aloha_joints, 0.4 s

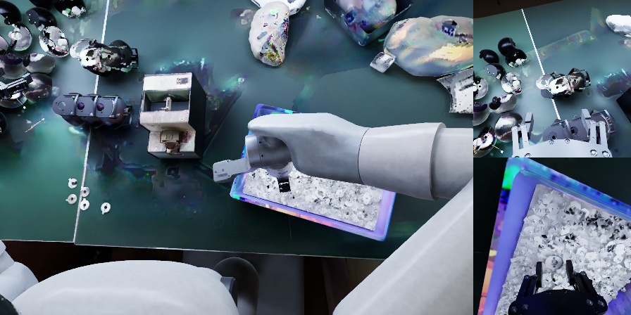R joints 86 45 -123 -115 30 54 37, 281 -177 48, -3 -5 -100, 99 16 -4, 35. L joints -4 29 -32 -109 12 59 -65, 470 415 268, 79 -20 -57, -26 -97 -1, 71. Camera 147 -193 845, 22 16 -96, 3 -99 -16
[-0.069, 0.513, -0.555, -1.902, 0.211, 1.022, -1.141, 1.00, 1.509, 0.778, -2.154, -2.003, 0.519, 0.935, 0.638, 0.49]

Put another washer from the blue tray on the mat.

[-0.069, 0.513, -0.555, -1.902, 0.211, 1.022, -1.141, 1.00, 1.487, 0.773, -2.156, -1.991, 0.515, 0.929, 0.622, 0.48]
